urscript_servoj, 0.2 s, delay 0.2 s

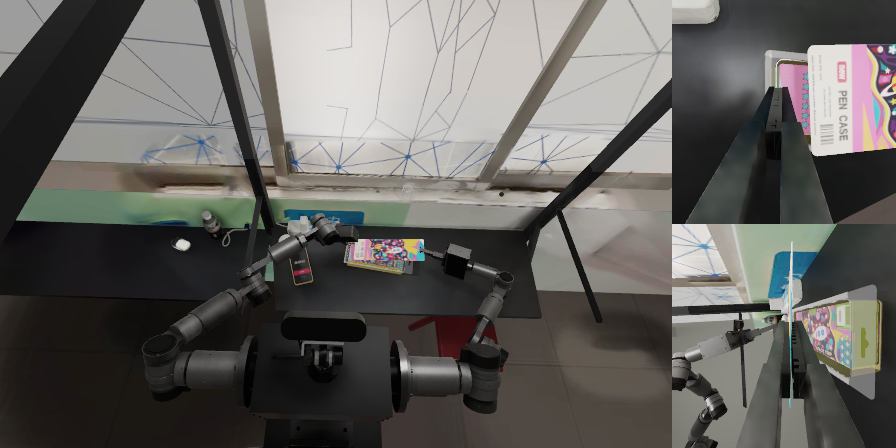R joints 127 -64 -62 -36 77 98 -13, 509 -369 125, 44 87 -22, -9 -20 -98, 2. L joints -143 -118 144 -39 -30 68 -49, 547 -66 100, 23 -34 -91, -14 -94 31, 0. Camera -134 -8 1361, 52 -1 -85, 2 -100 3
servoj([2.2114, -1.1207, -1.0838, -0.6317, 1.3471, 1.7165, -0.2199]) # right
rq_move(250) # right
servoj([-2.5042, -2.0595, 2.5216, -0.6801, -0.5214, 1.1789, -0.8567]) # left
rq_move(255) # left

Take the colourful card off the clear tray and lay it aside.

servoj([2.2110, -1.1218, -1.0781, -0.6333, 1.3544, 1.7212, -0.2178]) # right
rq_move(255) # right
